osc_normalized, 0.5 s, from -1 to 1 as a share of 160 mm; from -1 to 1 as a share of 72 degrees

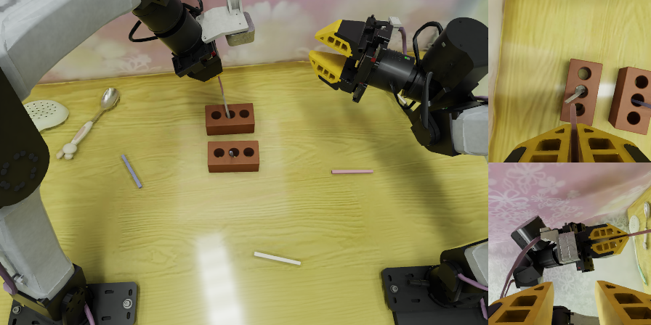R 334 -98 241, 44 90 3, -17 12 -98, 30. L 361 66 165, 9 -43 -90, -97 -22 1, 3. Camera -44 45 634, 43 -4 -90, -5 -100 2

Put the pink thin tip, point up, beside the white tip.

[0.001, -0.001, 0.002, 0.001, 0.000, 0.000, 0.35, 0.043, -0.024, -0.107, 0.004, 0.027, 0.015, 1.00]
